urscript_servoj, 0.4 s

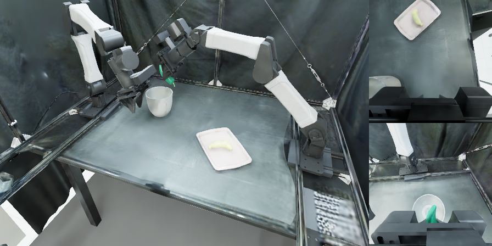R joints -4 140 145 -46 -1 -2, 83 141 194, 9 75 -66, 99 -11 1, 20. L joints -30 86 70 -51 -12 -17, -114 182 147, 2 -43 -90, -99 9 -7, 38. Camera -709 -248 599, 75 29 -60, 36 -93 0
servoj([-0.0698, 2.4444, 2.5278, -0.7953, -0.0162, -0.0272]) # right
rq_move(187) # right
servoj([-0.5296, 1.5066, 1.2146, -0.8829, -0.2030, -0.3011]) # left
rq_move(123) # left

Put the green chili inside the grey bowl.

servoj([-0.0564, 2.4839, 2.5037, -0.6285, -0.0039, -0.0026]) # right
rq_move(255) # right
rq_move(117) # left
